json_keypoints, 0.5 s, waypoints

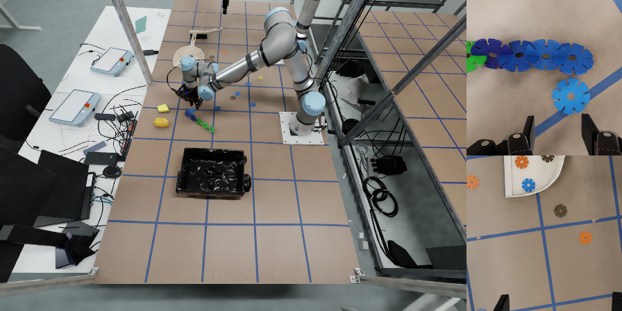R 495 -238 373, 9 -6 -99, -13 -99 5, 88. L 674 248 44, 0 0 -100, 82 -57 0, 45. Camera 460 1130 1018, -3 -48 -88, -100 -1 5
{"right": {"points": [483.8, -230.7, 492.6, 501.6, -184.9, 370.6, 487.6, -291.4, 376.0]}, "left": {"points": [674.0, 248.4, 164.0, 700.2, 229.9, 43.9, 647.0, 267.1, 44.1]}}

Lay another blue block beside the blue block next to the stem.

{"left": {"points": [527.7, 222.6, 144.1, 554.4, 204.3, 24.1, 501.6, 241.2, 24.1]}}
